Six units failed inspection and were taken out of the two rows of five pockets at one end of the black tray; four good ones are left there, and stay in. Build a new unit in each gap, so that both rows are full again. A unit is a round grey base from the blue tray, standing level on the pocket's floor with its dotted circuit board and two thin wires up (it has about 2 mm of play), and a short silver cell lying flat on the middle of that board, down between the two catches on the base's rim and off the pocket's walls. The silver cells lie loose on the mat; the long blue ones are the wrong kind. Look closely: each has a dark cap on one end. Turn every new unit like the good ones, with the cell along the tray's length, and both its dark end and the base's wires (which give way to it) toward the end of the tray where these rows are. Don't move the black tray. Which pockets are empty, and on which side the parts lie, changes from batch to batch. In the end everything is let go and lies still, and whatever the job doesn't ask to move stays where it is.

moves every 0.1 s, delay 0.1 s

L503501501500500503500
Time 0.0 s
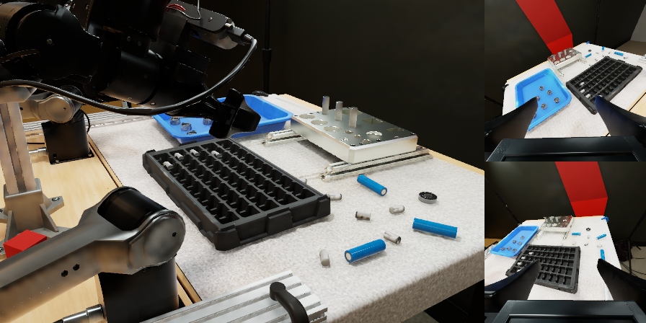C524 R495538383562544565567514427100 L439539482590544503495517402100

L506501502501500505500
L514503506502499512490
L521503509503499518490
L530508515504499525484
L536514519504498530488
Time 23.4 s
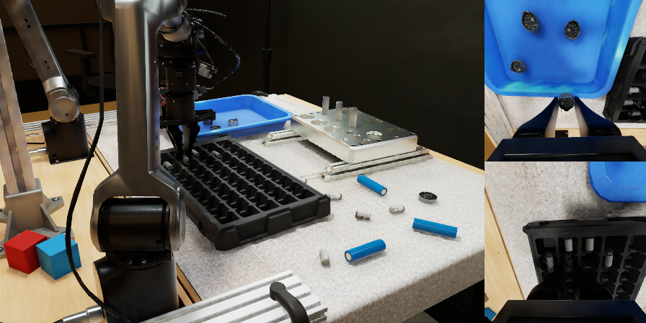C524 R469586454500600501587499550011 L456577501497600500550501414027

hold
hold
hold
R500500500499500500514
R500500500499500500507
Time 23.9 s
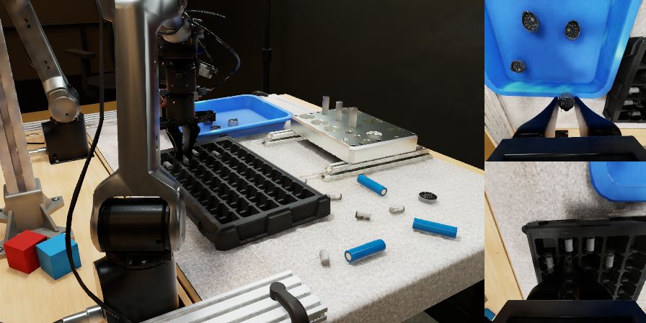C524 R469586454500600501587499550016 L456577501497600500550501414027

hold
R500498501
R500497501
R500497501
hold
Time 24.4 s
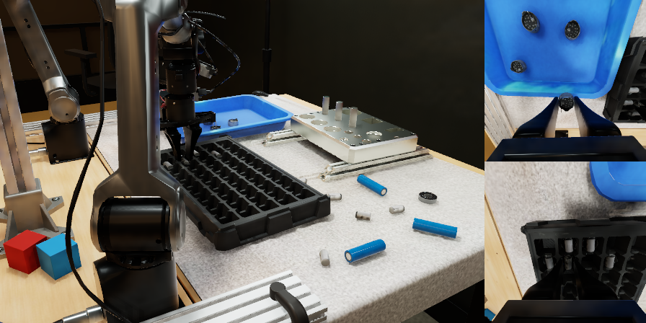C524 R469586454500600500587499550018 L456577501497600500550501414027

R500492500
R500485500
R503478496 L501500498
R506473492 L502500496
R516476479501500500508 L507501488500501499500
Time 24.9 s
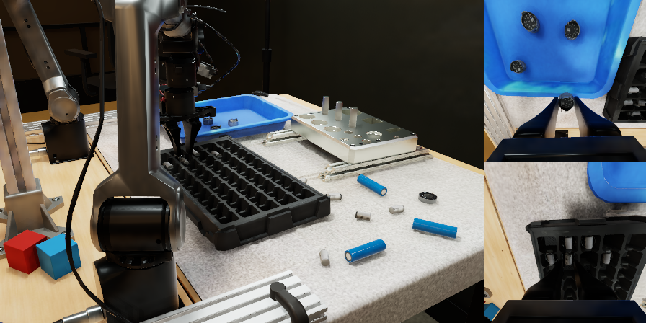C524 R469582453500600499587500550018 L456577500497600500550501414027

R525480469502500500508 L510501481499502499500
R538489454501501499500 L516501473
R546497443500502499500 L522501468500502499500
R549500439500504499500 L530502464499502499500
R550500438501505499500 L536503462
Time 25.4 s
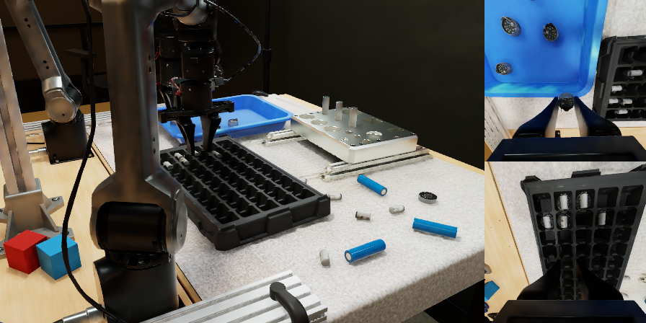C524 R483577434501600498588501547026 L463576490498600501547501412027

R549500437502508499500 L539504461
R548500435502510499500 L539504459499499499500
R550501438502513499500 L532504457
R551501442502515499500 L526504457499498499500
R554501445502517499500 L515505459498497499500
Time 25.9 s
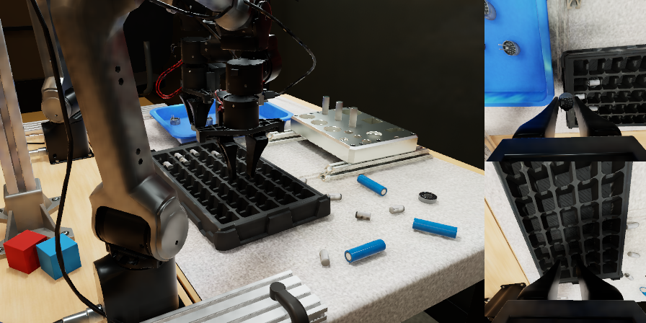C524 R504576407501600498595500531026 L477576473500600501546501411027

R555502445502519499500 L507507462498496500500
R552505443502519499500 L501511470499496500500
R548508440502520499500 L499515475499496500500
R536516446501516499500 L499515484499497500500
R526523454501513499500 L497516491
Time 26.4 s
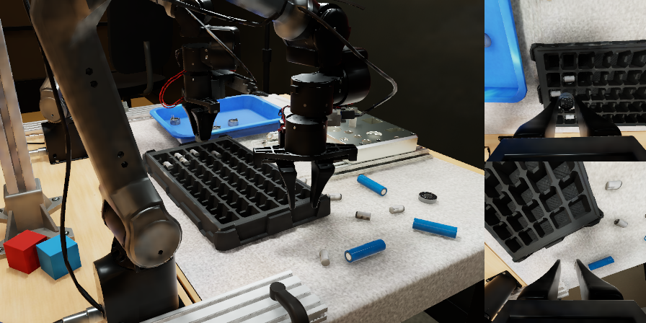C524 R526578383502600498600498502026 L479578461503600501550499413027

R514526470501508500500 L496514496
R507524482501504500500 L497512499
R503515492 L497510499
R501509497 L497509500
R499505498 L497509500
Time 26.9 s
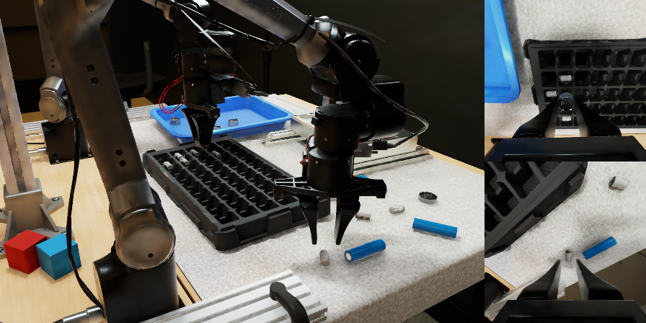C524 R529584376502600498600498495026 L479579460503600501550499414027

R499504498 L497509500
R499504498 L497507500
R499504499 L498504499
R499504499
R499503500
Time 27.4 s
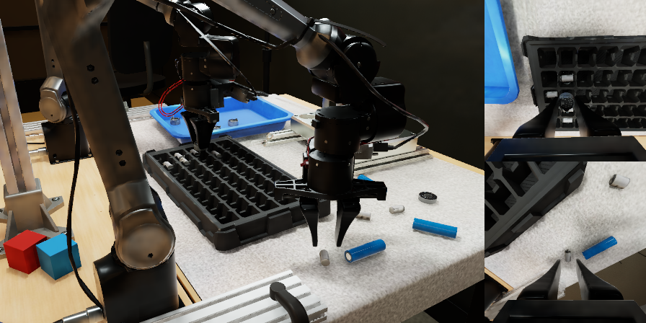C524 R529585375502600498600498495026 L478581460501600501551500414027

hold
hold
hold
hold
R500504501 L500503499
R500507502 L500505498
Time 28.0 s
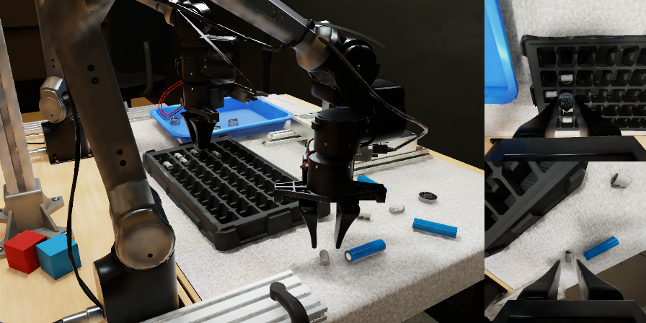C524 R529586376502600499600498495026 L478582460501600501551500414027

R501511502 L500508498
R501513503 L501509498
R500512503 L501508499
R500510502 L501507499
R500507502 L500505500
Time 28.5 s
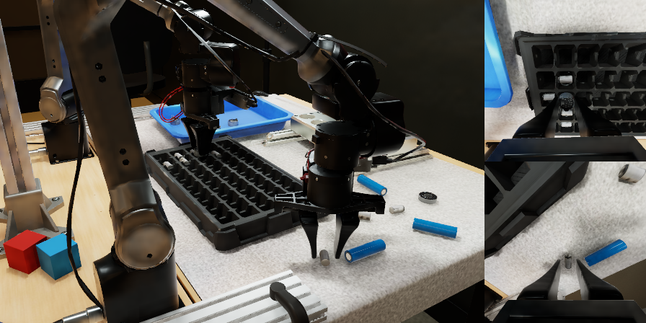C524 R529591376502600499600498495026 L478585460501600501551500414027

R500505502 L500504500
R500502502
hold
hold
hold
